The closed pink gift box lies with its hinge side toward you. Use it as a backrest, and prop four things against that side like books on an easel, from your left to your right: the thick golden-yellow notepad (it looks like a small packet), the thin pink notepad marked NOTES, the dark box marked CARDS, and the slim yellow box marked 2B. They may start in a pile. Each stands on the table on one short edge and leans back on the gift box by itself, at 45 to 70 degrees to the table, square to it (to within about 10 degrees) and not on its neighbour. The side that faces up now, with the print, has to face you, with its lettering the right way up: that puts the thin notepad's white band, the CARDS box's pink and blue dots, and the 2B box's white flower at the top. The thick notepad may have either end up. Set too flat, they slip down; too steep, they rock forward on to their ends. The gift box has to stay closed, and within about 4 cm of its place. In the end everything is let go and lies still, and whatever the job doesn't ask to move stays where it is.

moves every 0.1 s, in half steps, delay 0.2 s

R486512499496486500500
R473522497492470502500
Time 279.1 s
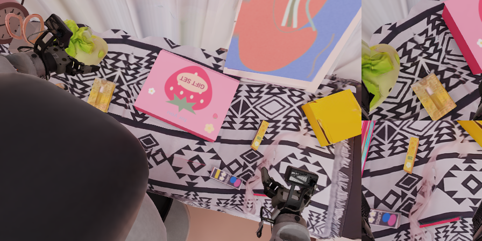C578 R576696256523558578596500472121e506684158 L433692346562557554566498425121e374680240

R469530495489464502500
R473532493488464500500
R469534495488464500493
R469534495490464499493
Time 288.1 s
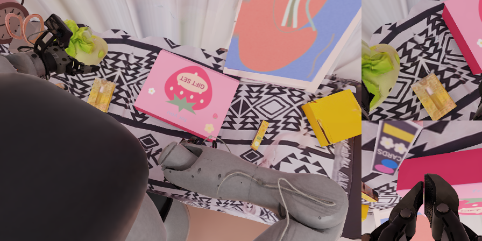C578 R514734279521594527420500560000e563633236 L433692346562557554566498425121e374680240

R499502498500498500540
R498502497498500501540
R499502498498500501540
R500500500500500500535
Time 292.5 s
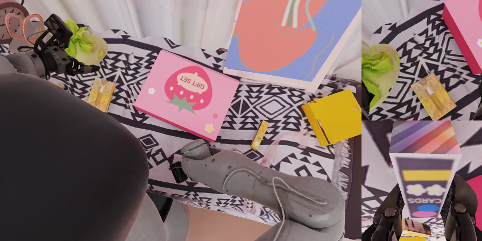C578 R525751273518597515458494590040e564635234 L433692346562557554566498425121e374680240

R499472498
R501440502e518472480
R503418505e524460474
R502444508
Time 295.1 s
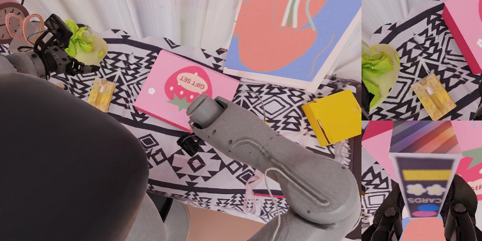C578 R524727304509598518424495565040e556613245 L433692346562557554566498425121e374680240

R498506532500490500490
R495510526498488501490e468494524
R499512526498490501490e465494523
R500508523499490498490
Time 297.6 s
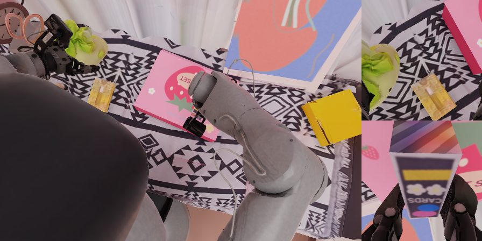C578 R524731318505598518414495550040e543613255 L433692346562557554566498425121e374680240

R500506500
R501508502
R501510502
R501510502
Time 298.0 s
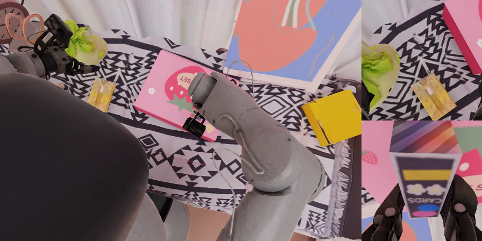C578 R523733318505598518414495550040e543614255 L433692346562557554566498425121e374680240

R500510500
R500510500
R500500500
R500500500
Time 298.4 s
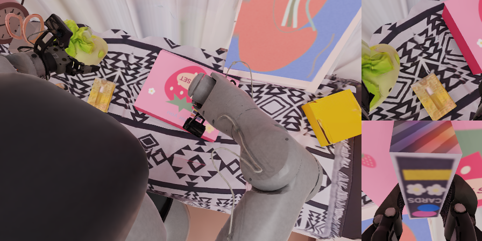C578 R523734318505598518414495550040e542616255 L433692346562557554566498425121e374680240

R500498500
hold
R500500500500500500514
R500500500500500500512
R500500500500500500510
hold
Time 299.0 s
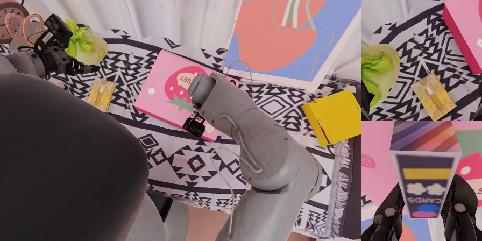C578 R523734318505598518414495550049e542615255 L433692346562557554566498425121e374680240

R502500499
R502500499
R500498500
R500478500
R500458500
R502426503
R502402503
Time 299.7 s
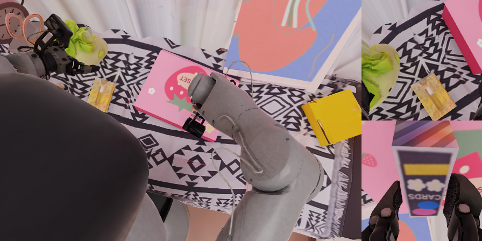C578 R523729318505598518414496550050e543611254 L433692346562557554566498425121e374680240

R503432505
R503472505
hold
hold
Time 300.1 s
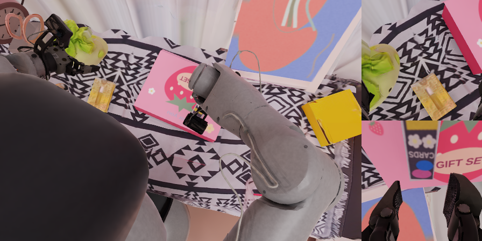C578 R523719318505598519414495550050e544604252 L433692346562557554566498425121e374680240

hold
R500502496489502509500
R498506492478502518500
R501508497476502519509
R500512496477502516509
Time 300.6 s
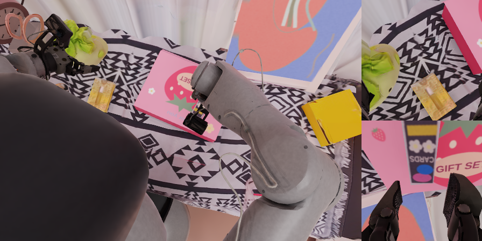C578 R523719317499599510414494551050e543605253 L433692346562557554566498425121e374680240

R500510500487502510506
R499510498486500511509
R494510494478500518508
R498512497474500520506
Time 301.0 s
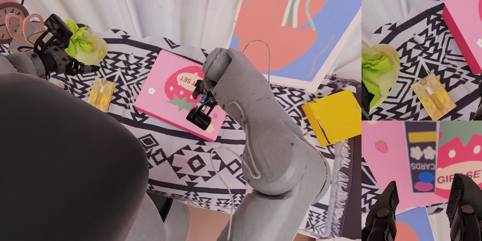C578 R522720315486599494416491553063e540612256 L433692346562557554566498425121e374680240

R498514497474500520500
R498512501487500510500
R499510503
hold
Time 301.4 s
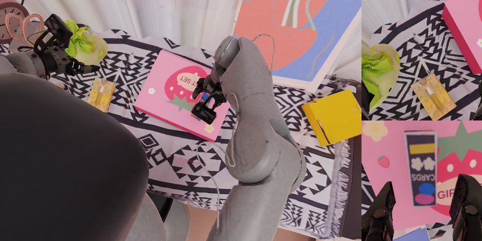C578 R522722315476595481417490555066e537619258 L433692346562557554566498425121e374680240

hold
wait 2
R498524501
R498548501
R498556497
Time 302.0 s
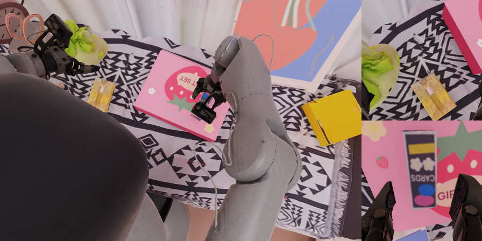C578 R522723315476595482417490555066e535622259 L433692346562557554566498425121e374680240

R498552497
R497540499
R496532498
R497516499500500500460
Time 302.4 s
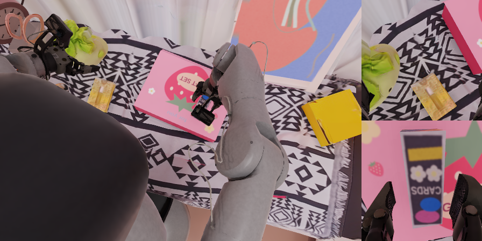C578 R522733315476595482417490555066e533630259 L433692346562557554566498425121e374680240

R499506498500500500460
R500500500500500500460
R500500500500500500460
R500500500500500500460
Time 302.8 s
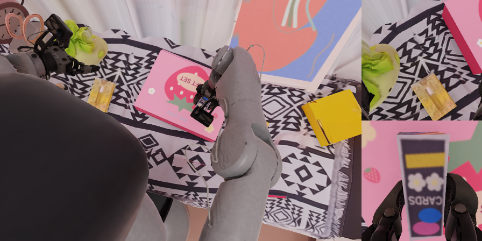C578 R522735315476595482417490555041e532633259 L433692346562557554566498425121e374680240

R500500500500500500461
R500484500
R500470500
R502440503
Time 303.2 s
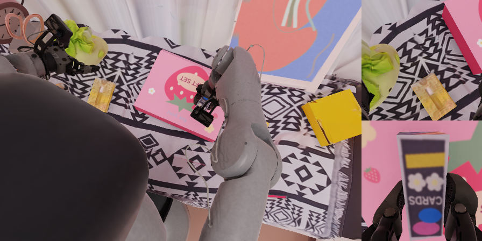C578 R521734314476595481417490554041e533630259 L433692346562557554566498425121e374680240

R502418503
R504440507
R506476506e511490496
Re507506496
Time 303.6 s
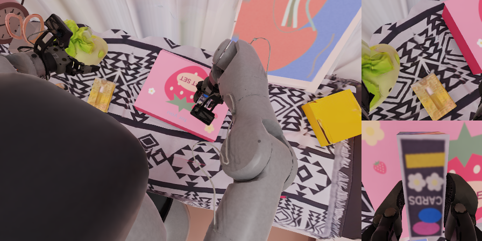C578 R522722315476595482417490554041e536623259 L433692346562557554566498425121e374680240

R496500498
hold
hold
hold
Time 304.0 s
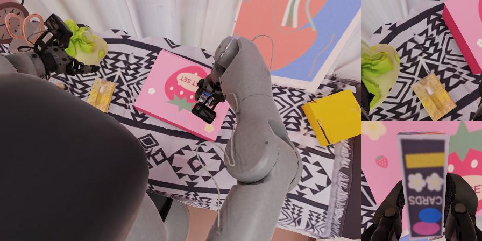C578 R521722315476595482417490554041e537620258 L433692346562557554566498425121e374680240

hold
R494488482511498491490
R487478466523494484490
R478474450528492484490
R480484449529492483490
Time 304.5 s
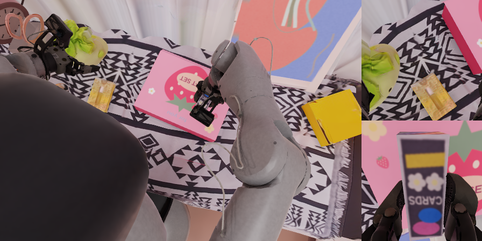C578 R521721312483598489415491552041e541615255 L433692346562557554566498425121e374680240

R478494443528492484490
R476500444528492484490
R477506446528494484490
R476508447529494485490
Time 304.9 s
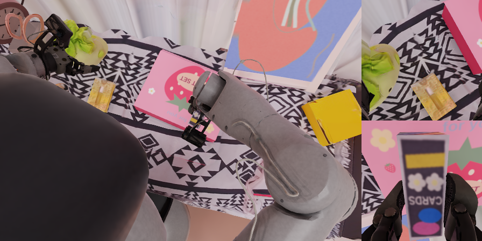C578 R517721302499599514411492546041e551604247 L433692346562557554566498425121e374680240

R475512450529494485490
R474518448527494487490
R475524450528496488490
R478528450528496488490e495544515
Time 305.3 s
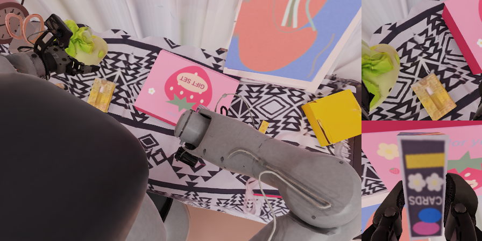C578 R514722295509592537409493541041e555608245 L433692346562557554566498425121e374680240

R479538452525496488490e482552525
R479540461522494487490
R482534469515496494490
R487530478511498496490
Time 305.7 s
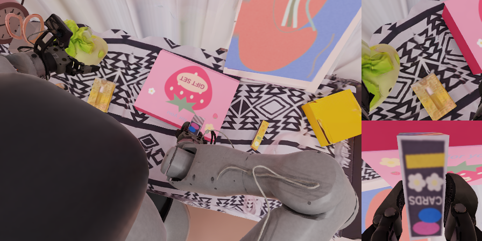C578 R511727289516583553408494538041e555616246 L433692346562557554566498425121e374680240

R493526488511498496490
R493526488507498496490
R495520491505498497490
R495516496506498499490
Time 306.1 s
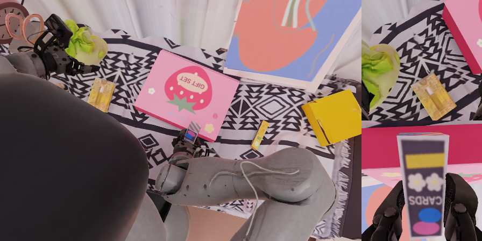C578 R510732286519578560407494536041e553625248 L433692346562557554566498425121e374680240

R495514496506498499490
R497514495505498497490
R497512495505498497490
R495512496
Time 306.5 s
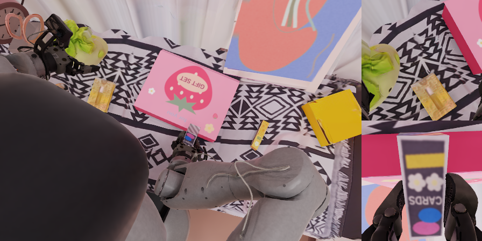C578 R510734285519575563406494535041e552629249 L433692346562557554566498425121e374680240

R495508496
R497504499
hold
hold
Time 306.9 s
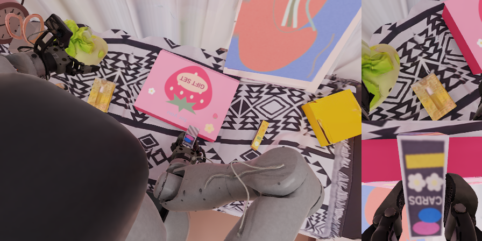C578 R509736285519574564406495535041e551632249 L433692346562557554566498425121e374680240

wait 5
R501504502502500499490
R500508504
R500506504
R500506504
R502508503
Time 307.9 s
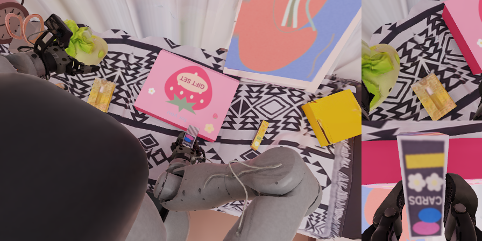C578 R509737286520573565406495534041e550633249 L433692346562557554566498425121e374680240

R501510502
R500512500
R500512500
R500510500
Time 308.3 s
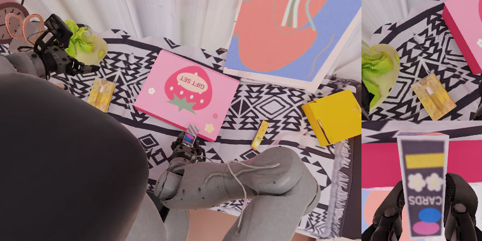C578 R510739286520573565406495534041e550634249 L433692346562557554566498425121e374680240

R500510500
R499510498
R499512498
R499512498
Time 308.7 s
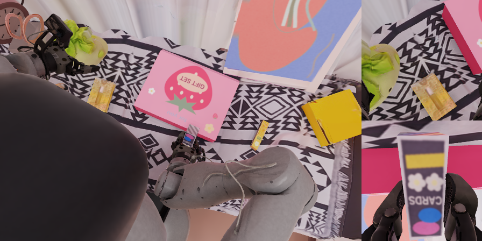C578 R510740286520573565406495534041e550635249 L433692346562557554566498425121e374680240

R500500500
R500500500500500500490
R502498503
hold
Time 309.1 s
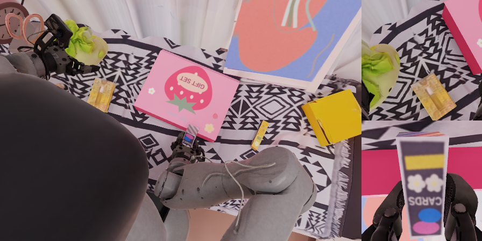C578 R510740287520573565406495534041e549635249 L433692346562557554566498425121e374680240

R500500500500500500514
R500500500500500500511
R500500500500500500509
hold
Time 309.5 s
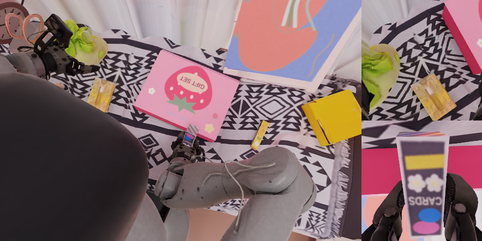C578 R510740287520573566406495534049e549635249 L433692346562557554566498425121e374680240

hold
hold
R497482495
R496462489
R492430479
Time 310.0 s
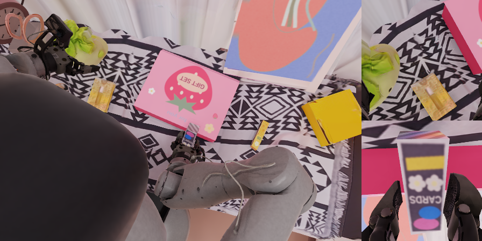C578 R509738286520573566406495534050e550633249 L433692346562557554566498425121e374680240

R489408474
R491438484
R499478498
R504498500
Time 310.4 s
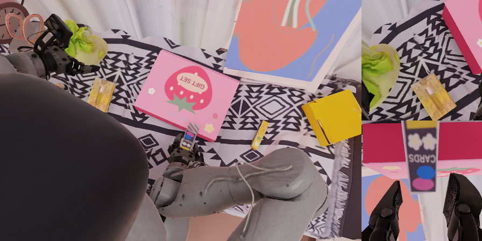C578 R507726282519573566406494534050e553628248 L433692346562557554566498425121e374680240

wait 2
R529478502492502502500
R553458504484504505500
R574458512483506503500
R581476511483506503500
